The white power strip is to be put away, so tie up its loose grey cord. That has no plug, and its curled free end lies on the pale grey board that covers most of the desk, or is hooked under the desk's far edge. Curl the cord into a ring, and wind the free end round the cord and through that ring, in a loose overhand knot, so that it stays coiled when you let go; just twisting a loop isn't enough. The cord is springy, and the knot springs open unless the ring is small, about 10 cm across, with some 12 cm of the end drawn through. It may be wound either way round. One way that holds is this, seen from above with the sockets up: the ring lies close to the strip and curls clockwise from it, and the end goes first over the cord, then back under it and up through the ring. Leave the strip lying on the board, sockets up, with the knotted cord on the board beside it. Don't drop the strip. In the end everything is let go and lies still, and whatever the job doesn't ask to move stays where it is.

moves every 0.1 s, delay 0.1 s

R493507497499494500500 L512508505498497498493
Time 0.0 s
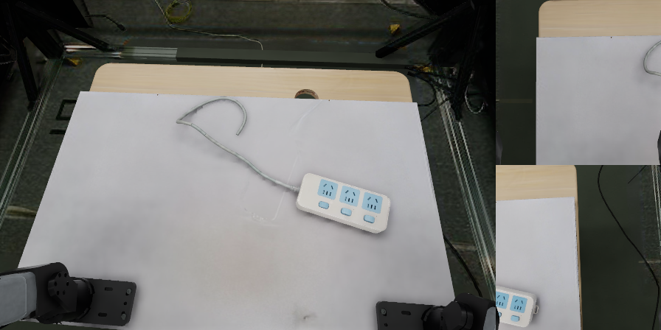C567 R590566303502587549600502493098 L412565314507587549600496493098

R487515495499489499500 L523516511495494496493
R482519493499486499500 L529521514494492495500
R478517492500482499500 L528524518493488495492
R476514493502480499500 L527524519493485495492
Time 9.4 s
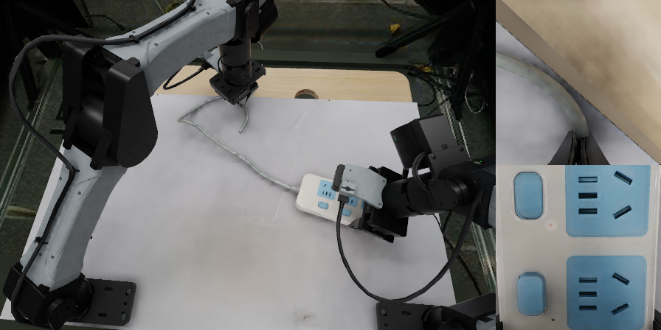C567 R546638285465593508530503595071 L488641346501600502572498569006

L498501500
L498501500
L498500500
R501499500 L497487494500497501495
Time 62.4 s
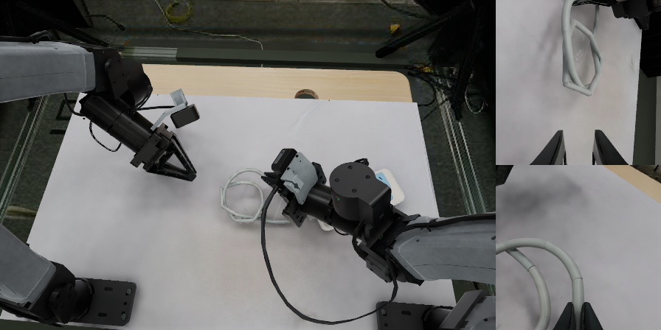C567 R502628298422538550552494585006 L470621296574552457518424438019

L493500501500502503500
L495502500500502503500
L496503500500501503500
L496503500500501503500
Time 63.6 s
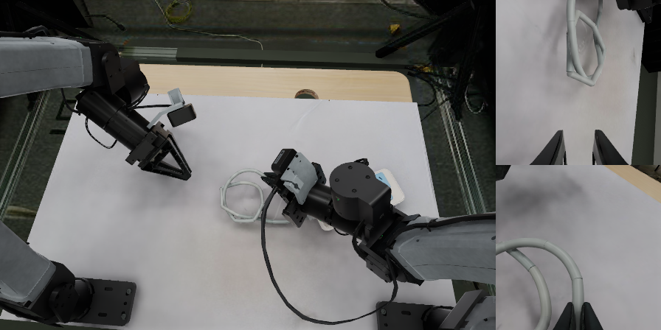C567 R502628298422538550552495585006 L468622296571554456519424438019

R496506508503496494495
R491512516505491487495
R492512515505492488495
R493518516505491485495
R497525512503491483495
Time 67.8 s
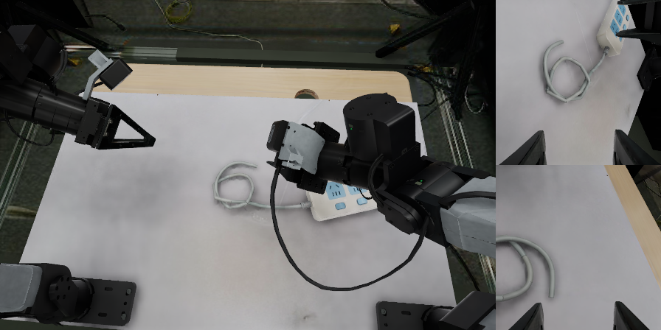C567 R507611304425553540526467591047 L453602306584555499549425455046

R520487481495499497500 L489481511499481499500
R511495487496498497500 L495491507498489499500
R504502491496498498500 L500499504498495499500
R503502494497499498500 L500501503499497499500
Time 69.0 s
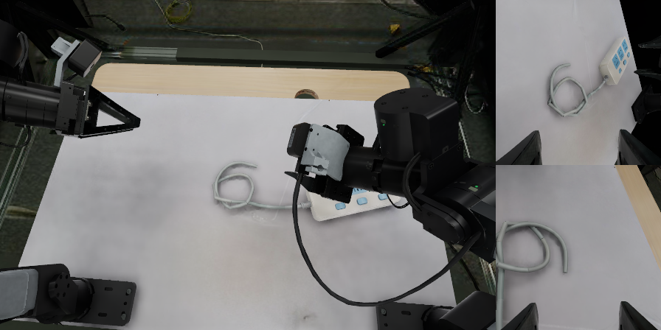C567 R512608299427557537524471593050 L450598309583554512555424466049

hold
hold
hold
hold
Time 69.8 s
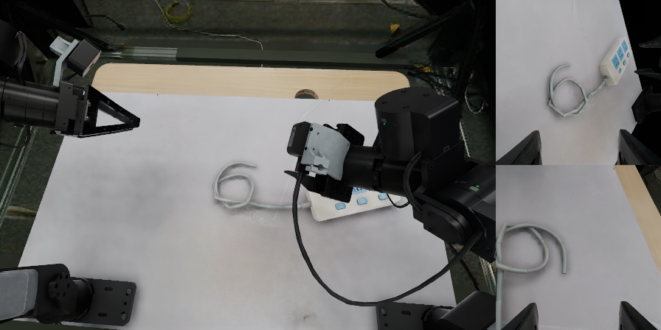C567 R512608299427557537524471593050 L450597309583554512555424465049

hold
hold
hold
hold
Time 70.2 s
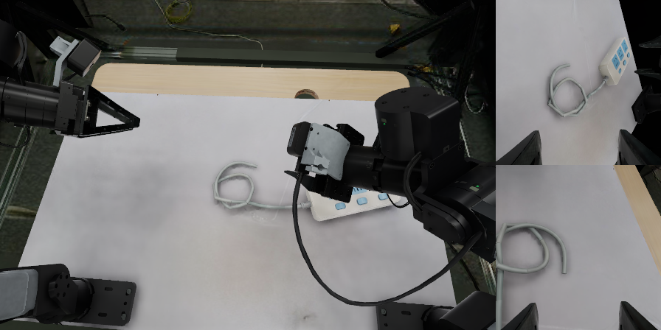C567 R512608299427557537524471593050 L450597309583554512555424465049

hold
hold
hold
hold
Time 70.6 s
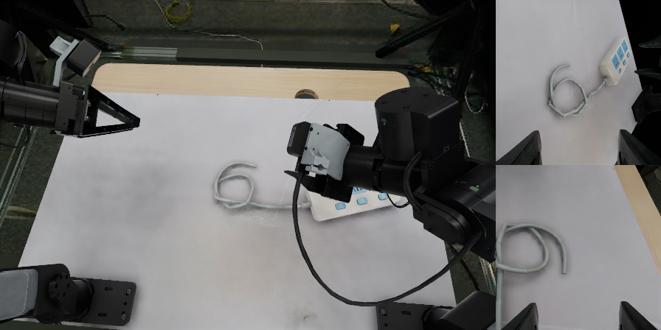C567 R512608299427557537524471593050 L450597309583554512555424465049

done
